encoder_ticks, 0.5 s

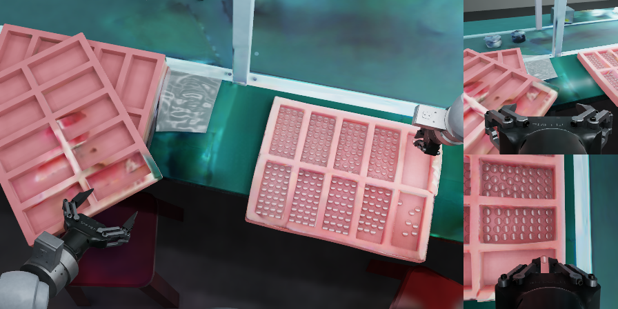R joints 19 52 -86 66 25 -21 -48, 610 -277 46, 19 8 -98, 98 -3 19, 13. L joints 130 -71 -75 -137 -29 31 30, 300 341 176, 78 -21 -59, -26 -96 -1, 102. Camera 102 57 1249, 30 6 -95, 21 -98 0
2265,2644,1073,2798,2333,1813,1500,13,3522,1243,1193,489,1719,2406,2387,102

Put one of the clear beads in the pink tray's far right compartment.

2235,2672,1074,2755,2338,1828,1517,8,3522,1243,1193,489,1719,2406,2387,102
